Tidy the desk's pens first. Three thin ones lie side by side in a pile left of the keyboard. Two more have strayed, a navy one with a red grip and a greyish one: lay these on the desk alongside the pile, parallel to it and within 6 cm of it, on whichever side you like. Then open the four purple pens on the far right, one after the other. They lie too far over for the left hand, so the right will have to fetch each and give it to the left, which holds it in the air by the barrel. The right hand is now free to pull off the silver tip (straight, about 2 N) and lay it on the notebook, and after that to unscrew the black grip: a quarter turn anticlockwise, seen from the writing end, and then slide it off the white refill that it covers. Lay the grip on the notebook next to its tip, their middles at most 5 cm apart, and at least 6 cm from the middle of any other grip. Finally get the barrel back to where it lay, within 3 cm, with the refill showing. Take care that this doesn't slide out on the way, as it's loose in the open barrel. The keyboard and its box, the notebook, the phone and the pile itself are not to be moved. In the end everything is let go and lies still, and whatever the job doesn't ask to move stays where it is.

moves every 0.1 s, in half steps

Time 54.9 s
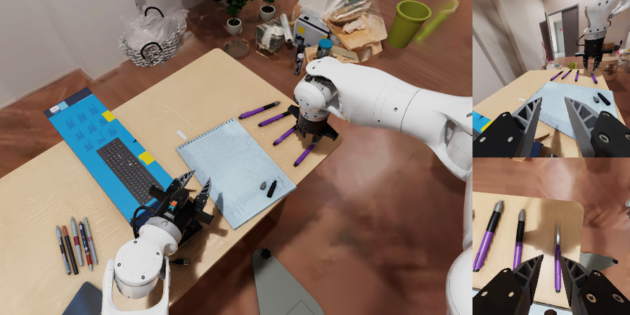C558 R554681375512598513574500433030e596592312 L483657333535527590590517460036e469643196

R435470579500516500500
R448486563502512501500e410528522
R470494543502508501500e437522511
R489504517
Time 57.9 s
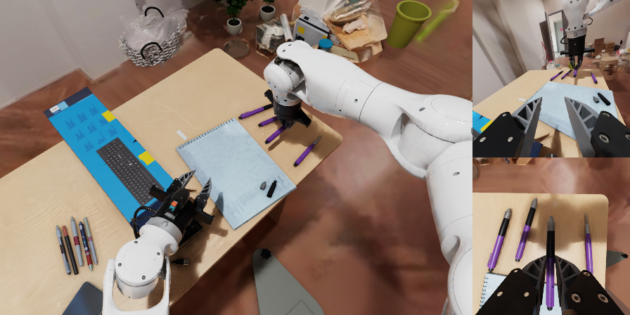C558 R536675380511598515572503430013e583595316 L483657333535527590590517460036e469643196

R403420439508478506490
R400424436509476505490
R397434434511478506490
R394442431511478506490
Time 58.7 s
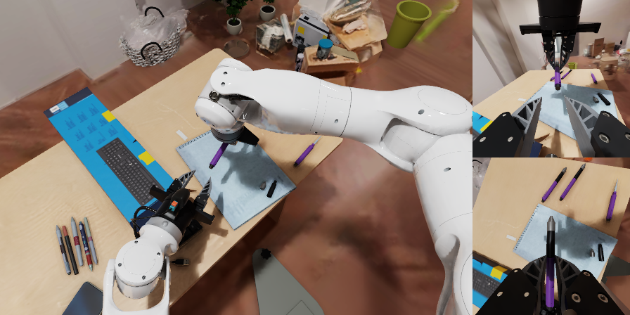C558 R495656352498595531589516457014e575593318 L483657333535527590590517460036e469643196

R439498432504490501490
R457500436e469484506
R474502453e481474508
R481500466
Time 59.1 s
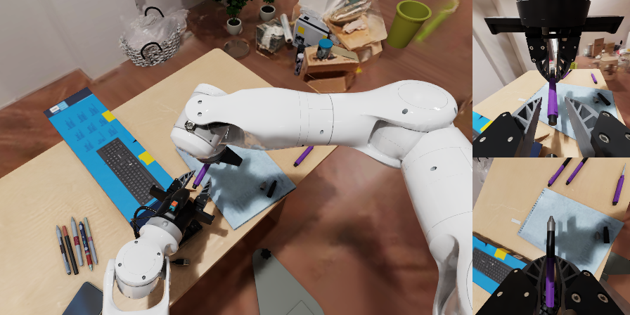C558 R487657341496595532590517459014e569591319 L483657333535527590590517460036e469643196

R493498484
R497496495
R499496502
hold
hold
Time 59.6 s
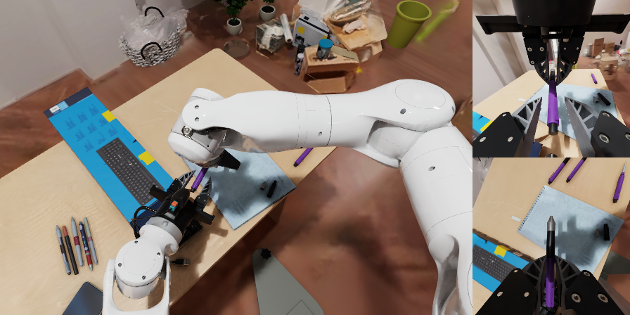C558 R487657339496595532590517459014e568591319 L483657333535527590590517460036e469643196

L500500500500500500464
L500500500500500500464
L500500500500500500478
L500500500500500500487
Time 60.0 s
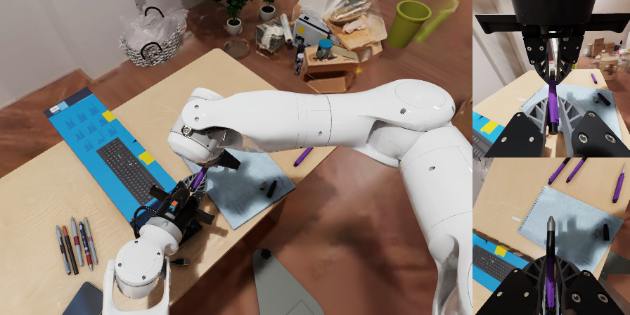C558 R487657339496595532590517459014e568591319 L483657333535527590590517460014e469643196

L500500500500500500487
L500500500500500500487
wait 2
R500500500500500500515
R500500500500500500515
R500500500500500500512
hold
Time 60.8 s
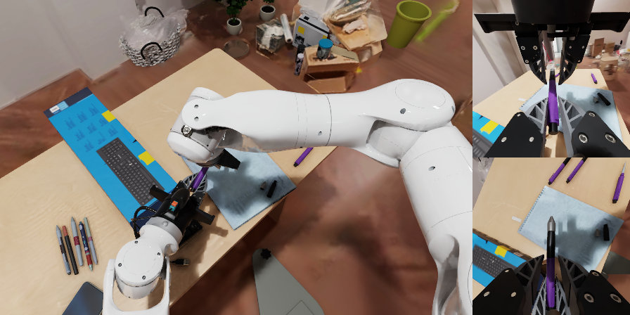C558 R487657339496595532590517459027e568591319 L483657333535527590590517460014e469643196

hold
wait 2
R504500508496498502500
R509500518493498502500
R522500539485500503500
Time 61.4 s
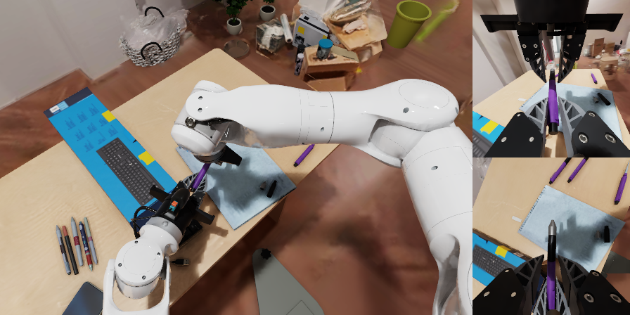C558 R487656342495596528590516461027e570591319 L483657333535527590590517460014e469643196

R529498553478500505500e527480502
R531498559479502506500e524480502
R528496554483500504500
R517500532490500502500
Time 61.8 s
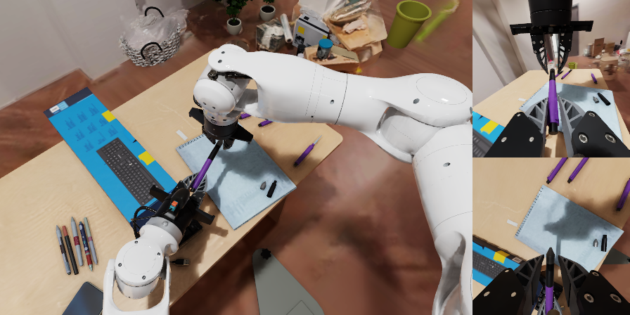C558 R492656350491599515591514460027e573588319 L483657333535527590590517460014e469643196

R509498518
R502500504
hold
hold
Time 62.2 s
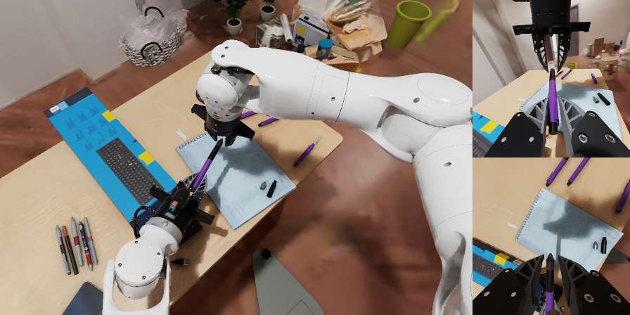C558 R493656353491599514590514459027e574588319 L483657333535527590590517460014e469643196

hold
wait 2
R500498500499500502473
R500500500497500500473
R502500501500502500485
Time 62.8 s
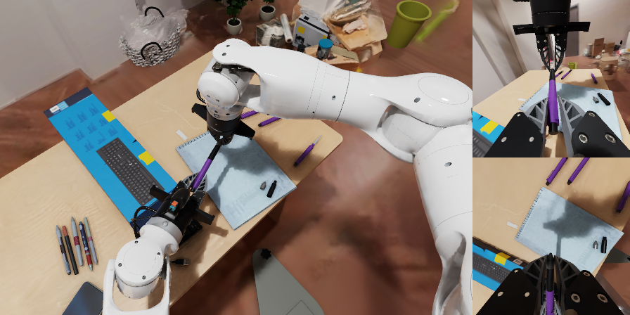C558 R493656353490599513590514459013e574588319 L483657333535527590590517460014e469643196

R500500500500500500488
R500500500500500500488
R500500500500500500488
hold
R502500501
R504500508
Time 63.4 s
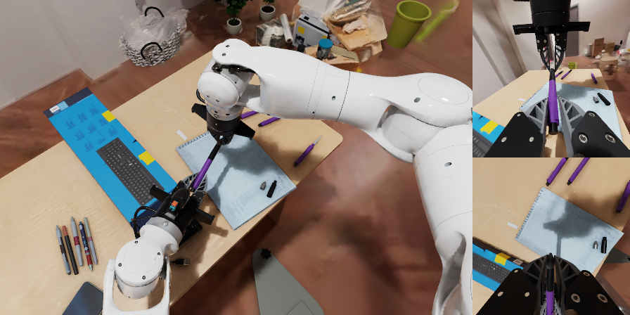C558 R493656353491599513590514459013e574588319 L483657333535527590590517460014e469643196

R507500514
R513498526
R515496533
R513496529
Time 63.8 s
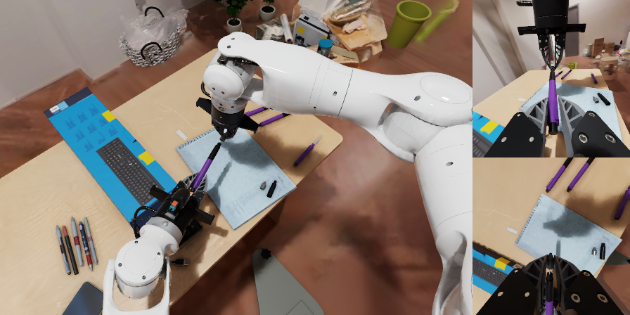C558 R496656358491599513590514459013e574588319 L483657333535527590590517460014e469643196

R509496520
R504498511
R501498506
hold
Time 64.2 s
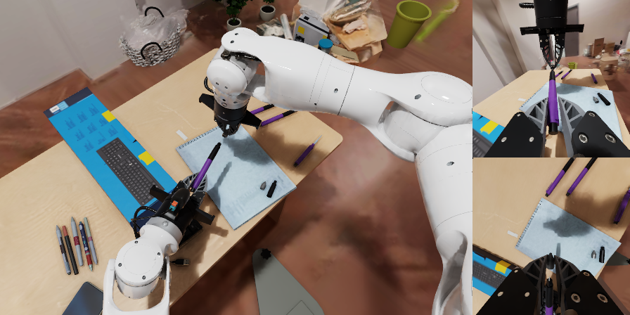C558 R497656360491599513590514459013e574588319 L483657333535527590590517460014e469643196

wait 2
R508514499497500500490
R518530497494500498490
R543570491491502492490
R558598486488500490490
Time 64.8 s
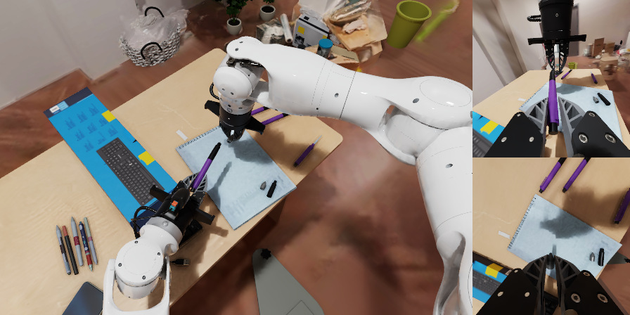C558 R499661360492599510590512458013e575590319 L483657333535527590590517460014e469643196

R569614476485500487490
R561612470486502489490e513552485
R543590473489502491490e505550484
R523566478493500496490
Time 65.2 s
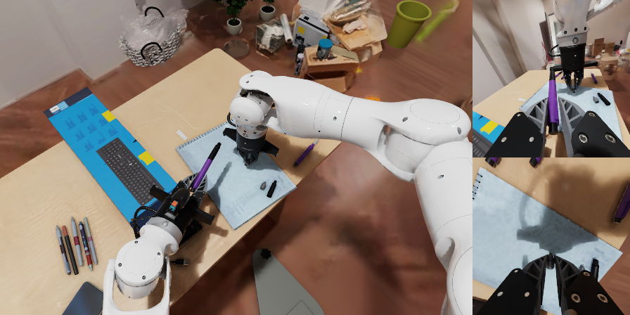C558 R512684354499600500590501457013e578599316 L483657333535527590590517460014e469643196

R508536491
R505522497
R500510497500500497514
R500506497500500497508
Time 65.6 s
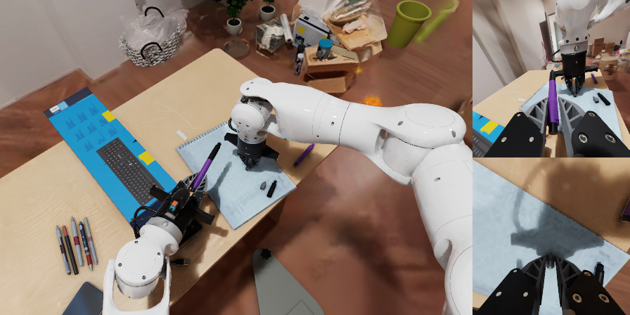C558 R512688354499600500590500457018e577600315 L483657333535527590590517460014e469643196

R501502498500500500506
hold
hold
hold
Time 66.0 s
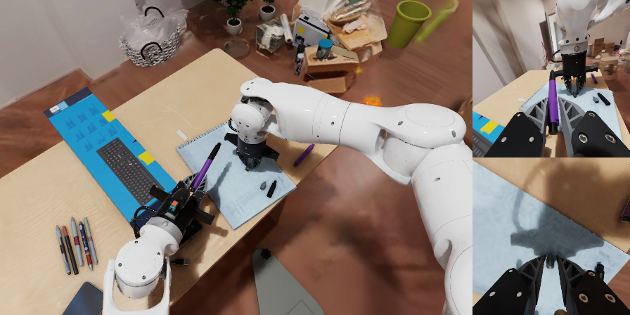C558 R512688354499600500590501457021e577600315 L483657333535527590590517460014e469643196

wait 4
R500488500500500500507
R499476502500500500507
R484442513503500500500
R471414523506500502500
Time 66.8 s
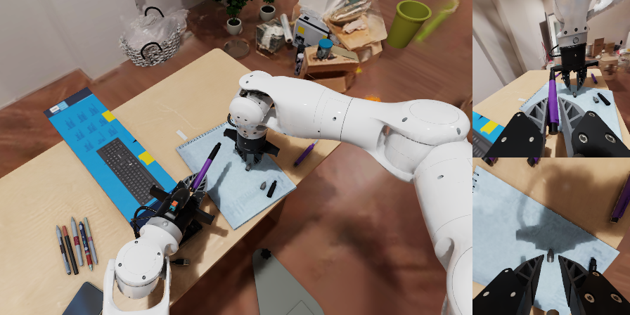C558 R511680355500600501590500457028e577598316 L483657333535527590590517460014e469643196

R449390531509500505500
R439382530512500505500
R429394511511500506500e461480510
R433412494509500505500e464482506
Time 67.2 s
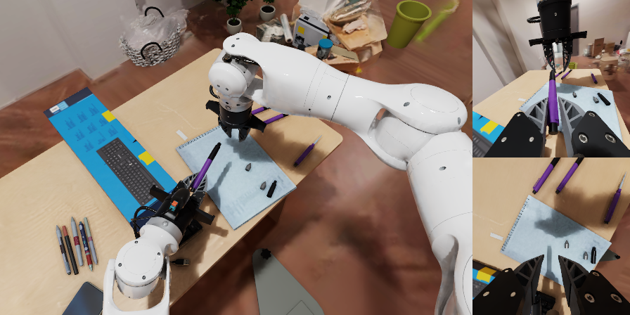C558 R502661359498600507590505457028e572593318 L483657333535527590590517460014e469643196

R439452461506498502500
R449484440
R466508441
R477510455
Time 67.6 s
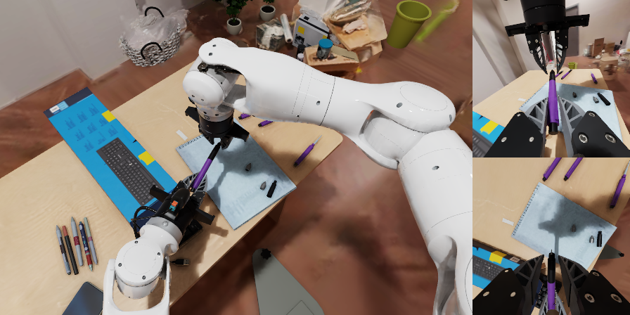C558 R491655350497599510590507457028e568592319 L483657333535527590590517460014e469643196

R491508477
R495504488e502484504
R498502496e502482504
hold
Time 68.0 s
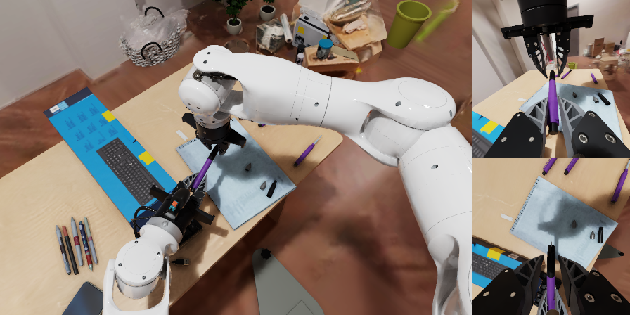C558 R490657346497599510590507458028e567591319 L483657333535527590590517460014e469643196

hold
hold
hold
R500498500500500500472
R500498500500500500472
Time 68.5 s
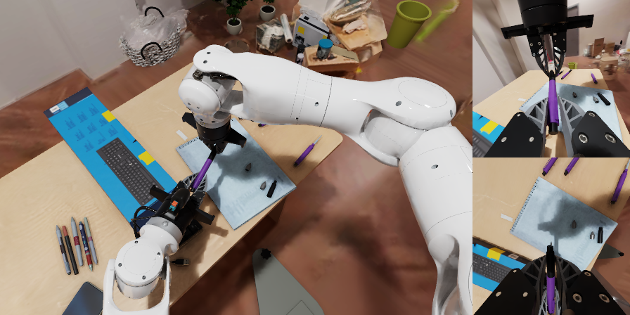C558 R490656346497599510590507458014e568590319 L483657333535527590590517460014e469643196

R500500500500500500485
R500500500500500500487
R500500500500500500487
R500500500500500500487
R500500500502500504490
R500500500503500505490
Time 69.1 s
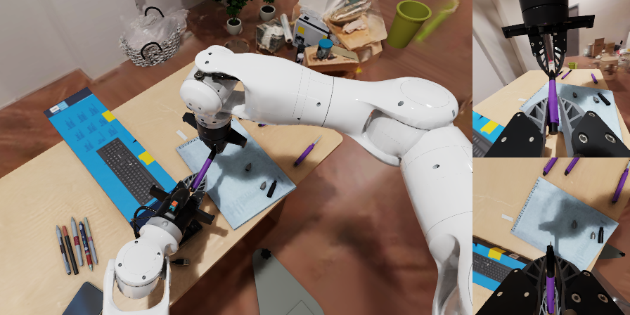C558 R490656346496599511590508458014e570591319 L483657333535527590590517460014e469643196

R500500500509498520490
R497500500518496538490
R500498500525496552490
R501498498529494560490
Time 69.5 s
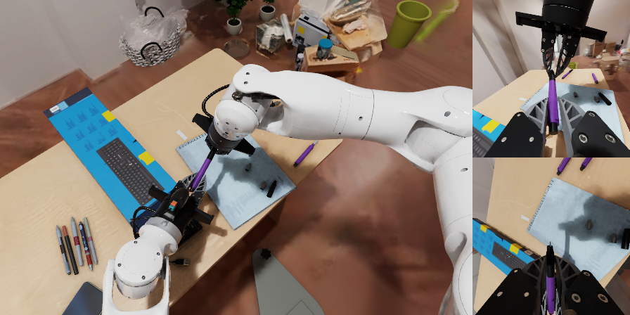C558 R489656347466591524584541464014e587592315 L482658333534527590590517461014e469643196

R504498498529494563490
R506496499530494564490
R507498498530494561490e585498450
R507498498530496561490e557506459
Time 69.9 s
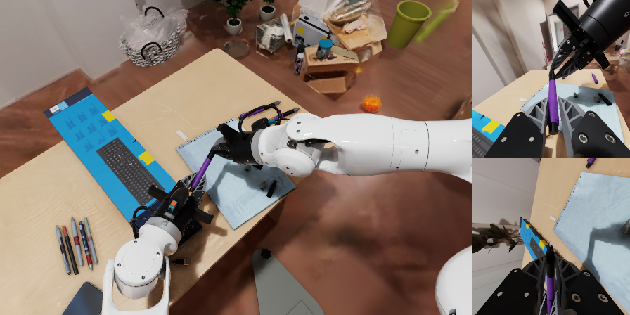C558 R488655347428558538555581481013e607592306 L483657333534526590590518460014e469643196

R507500498530496561490
R507502498529494560490
R505506497529494560490 L501504498
R504506498527496558490 L498504499
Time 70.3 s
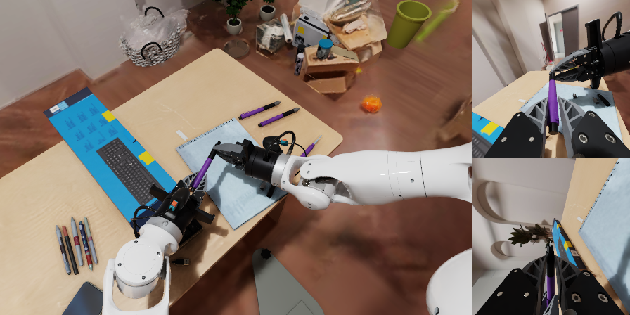C558 R489654347410510543513599503013e609599302 L483657333535526590590518460014e469643196

R503508500520496545490 L497504500
R501508498514498530490 L497504500
R500504500507500514490
hold
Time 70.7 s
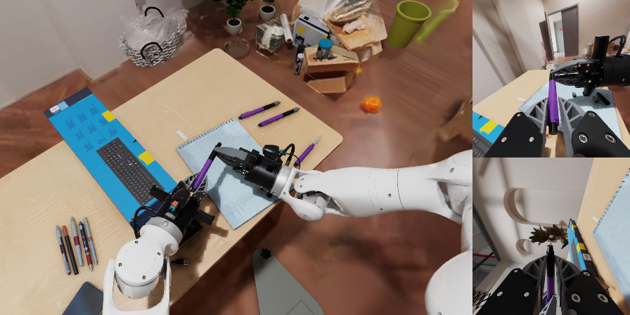C558 R489654347410490542494599511013e604609300 L483658333535527590590517460014e469643196

Re504508493
Re504508493
hold
hold
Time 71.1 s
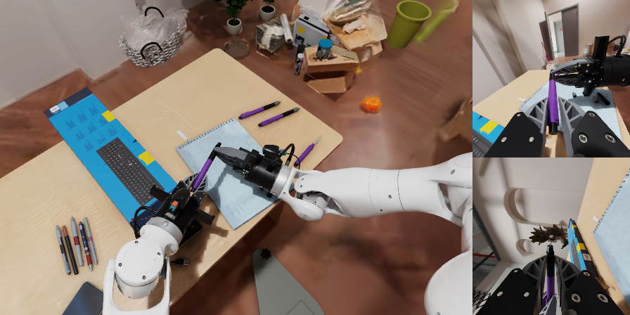C558 R489654347410490542494599512013e604609300 L483658333535527590590517460014e469643196

R503500503
R503500505
R509498518
R516496531
R525494549
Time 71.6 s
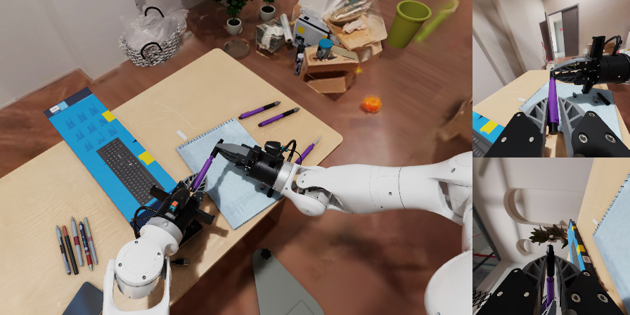C558 R490654350409490541494599511013e604609300 L483658333535527590590517460014e469643196

R527494556
R527492558
R525490554
R518492538
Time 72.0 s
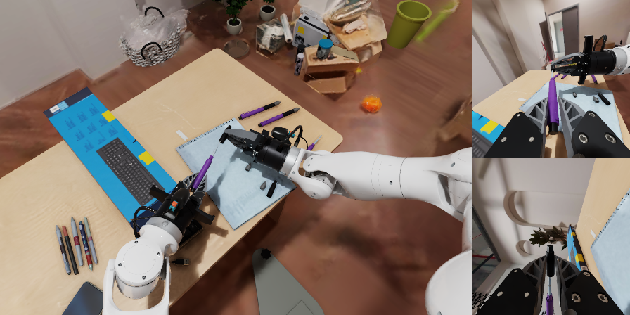C558 R495653360409490541494599511013e604608301 L483658333535527590590517460014e469643196

R511494524
R504496511
R501494506
R499496502
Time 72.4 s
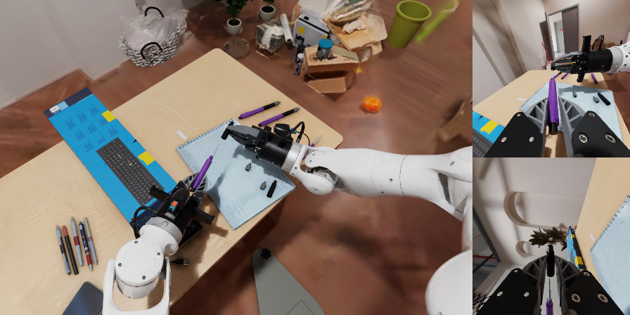C558 R496653362410490542495599512013e604608301 L483658333535527590590517460014e469643196

R499496502
R499496502
hold
hold
hold
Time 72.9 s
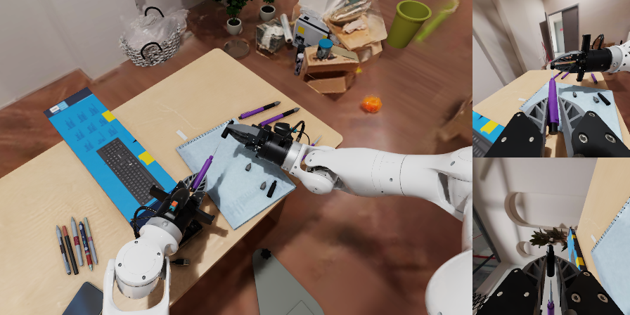C558 R496653363410490542494599512013e604607301 L483658333535527590590517460014e469643196

hold
R508512496493500489490
R517524496488500477490
R535540492475500451490
R543556486463500431490
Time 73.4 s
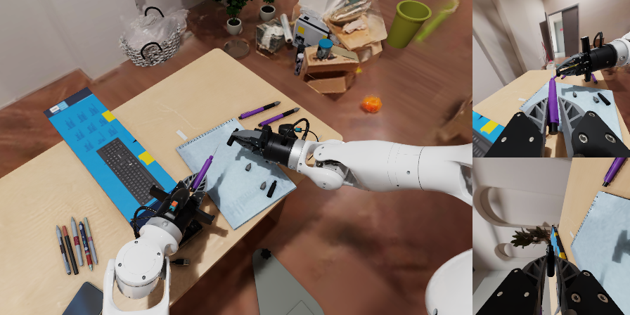C558 R500660362410514542515599500013e609600301 L483658333535527590590517460014e469643196

R544544484461500424490
R536540481460500423490
R532534483459502420490
R531536481459502417490
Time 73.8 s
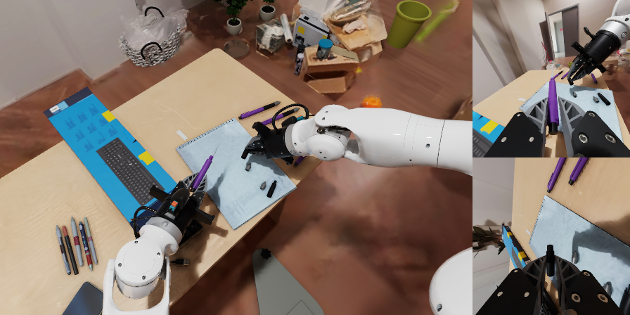C558 R510673357440575528569566471013e610591304 L483658333535527590590517460014e469643196

R532542474457502413490e417562538
R537550471455504406490e378578545
R534552471461506419490e372570540
R528552472466506431490e375552532
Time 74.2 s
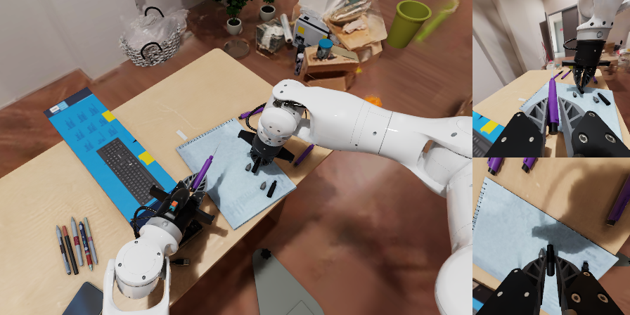C558 R518683352490599504590511459013e593602310 L483658333535527590590517460014e469643196

R509538486484504466490
R503526500496502492490
R503514503
R501508498
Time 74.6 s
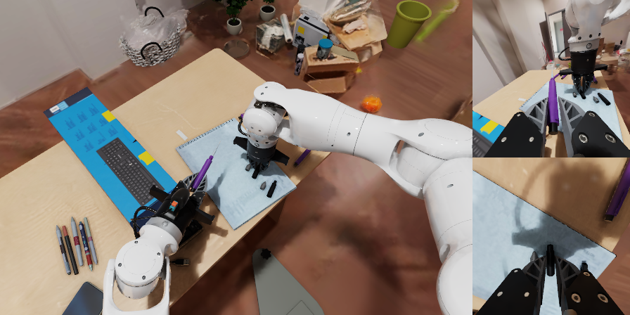C558 R518687351499600500590501457013e585605312 L483658333535527590590517460014e469643196

R503504500500500500514
R503502500500500500508
R503502500500500497505
hold
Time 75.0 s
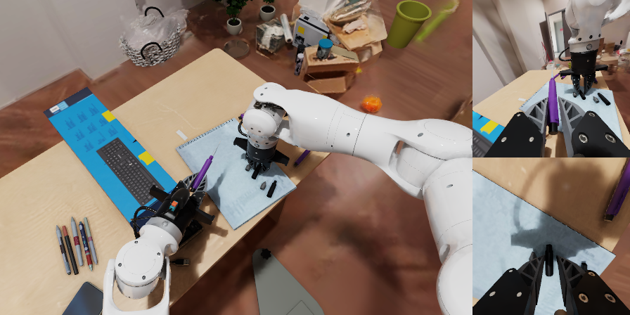C558 R519688350500600500591500458021e585605312 L483657333535527590590517460014e469643196

hold
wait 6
R499488502502500501507
R497476503502500501507
R480444515509500502500
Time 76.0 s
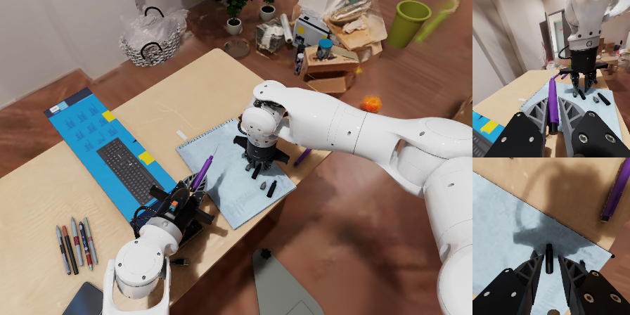C558 R518685351500600501590500457027e584604312 L483657333535527590590517460014e469643196

R464418525515500504500
R441398537525500505500
R430392541532500505500
R416396524531498507500e462464521
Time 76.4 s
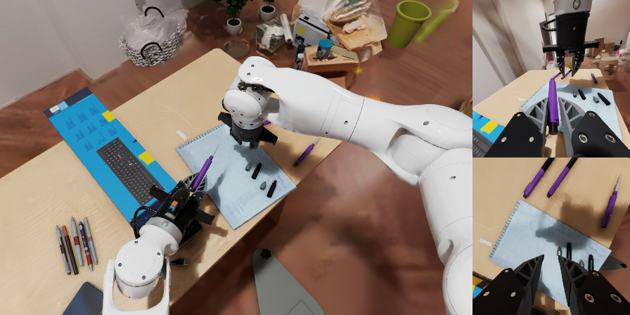C558 R507665358498598519590510457027e580599315 L483657333535527590590517460014e469643196

R417404512529498506500e458460520
R428438477520498504500
R436470442512498502500
R448500421
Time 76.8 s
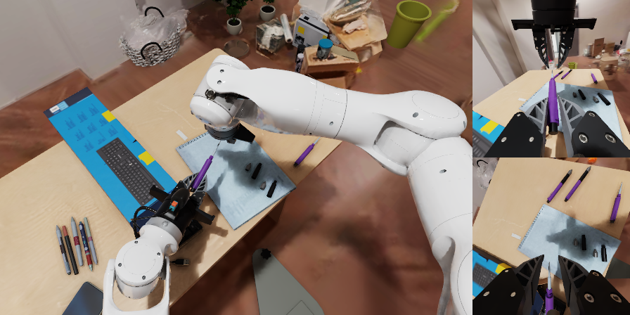C558 R493654352496595532589517458027e573595317 L483657333535527590590517460014e469643196

R453510412e472488506
R467514429e478484505
R475510448
R486508470
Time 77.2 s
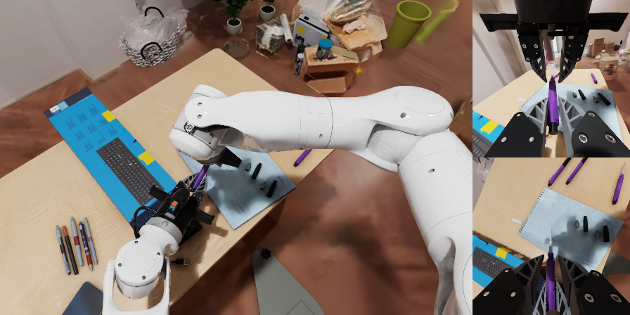C558 R487656340496595532590518459027e569594318 L483657333535527590590517460014e469643196

R493504484
R498502493e499480504
R499502494e501480506
hold
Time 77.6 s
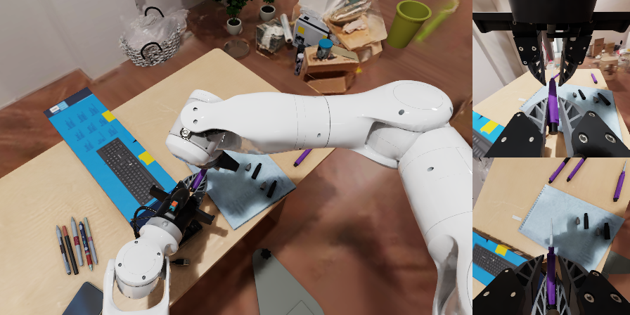C558 R486657339496595532590517460027e568592319 L483657333535527590590517460014e469643196

hold
hold
hold
R500500500499500502472
R500500500499500502472
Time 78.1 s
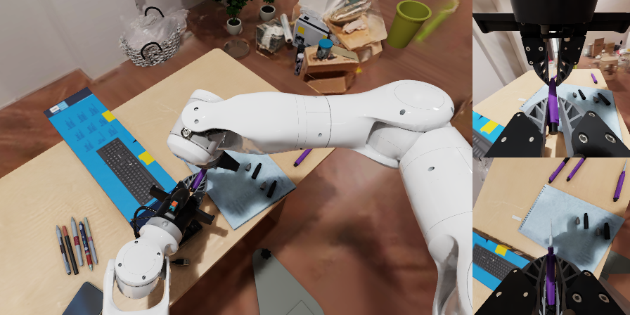C558 R486657339496595532590518459014e568592319 L483657333535527590590517460014e469643196

R500500500500500500486
R500500500500500500487
R500500500500500500487
R500500500500500500487
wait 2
L500500500500500500523
L500500500500500500523
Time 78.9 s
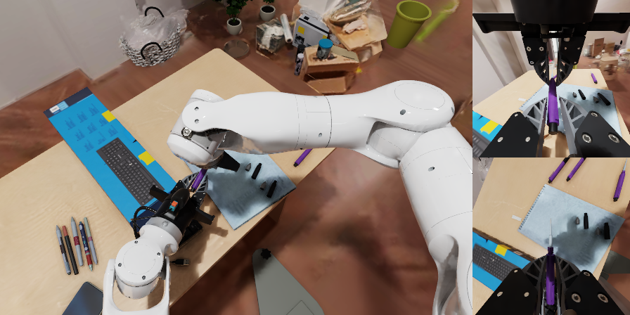C558 R486657339496595532590518459014e568592319 L483657333535527590590517460018e469643196

L500500500500500500518
hold
hold
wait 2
R505496512
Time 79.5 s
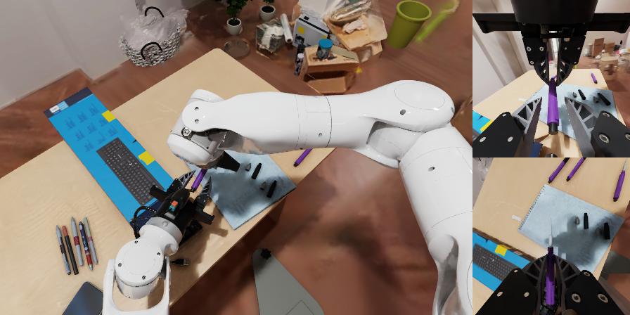C558 R486657339496595532590518460014e569591319 L483657333535527590590517460036e469643196

R509494523
R526490550
R541488570497504500490e532468505
R569494583496514499490e546468501
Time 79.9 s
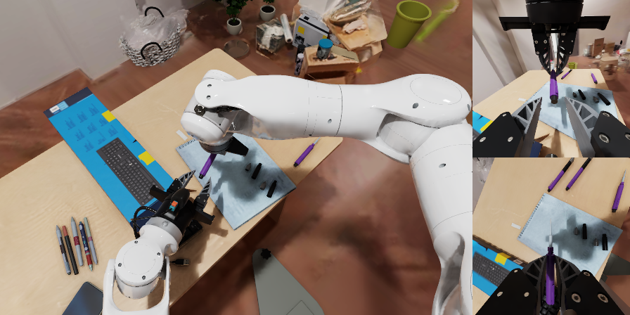C558 R492655349496595530589517458014e573589319 L483657333535527590590517460036e469643196

R591502585494518498490
R605520581490522497490
R609530579488524495490
R608544576488524495490
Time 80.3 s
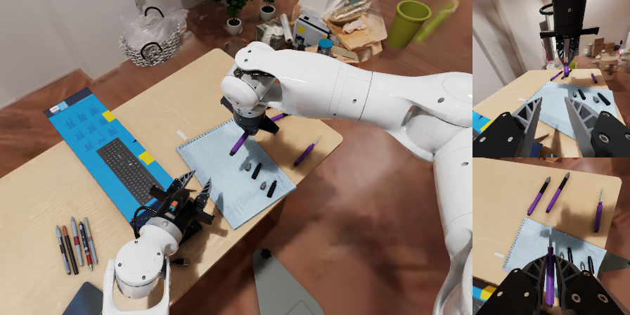C558 R513660365503597523583511445014e582587318 L483657333535527590590517460036e469643196

R605552573490526497490
R604562569491524495490
R600570567491522495490
R594578562491522495490e484538495
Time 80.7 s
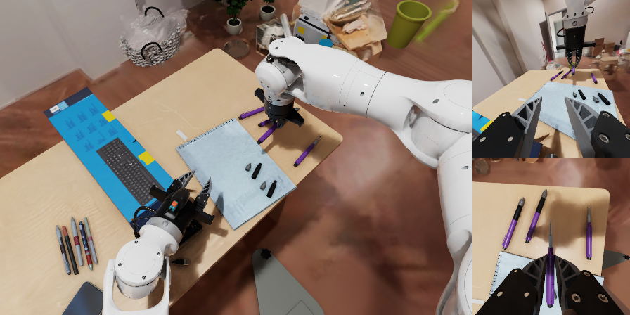C558 R533672379509598516574505433014e584590317 L483657333535527590590517460036e469643196

R587582558492520494490e467546496
R559574541495516496490
R541564529497510497490
R521546515
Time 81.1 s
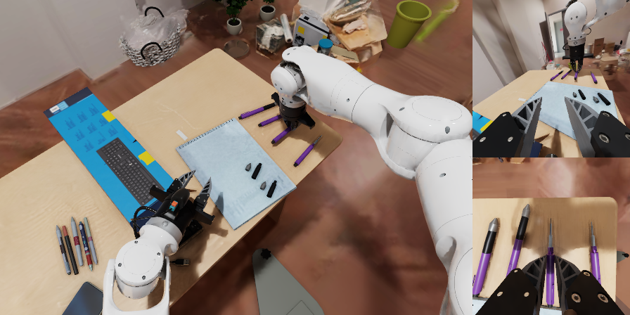C558 R544685386512599512568501427014e578597316 L483657333535527590590517460036e469643196

R513530506
R503516503
R502508501
R500504500500500500514
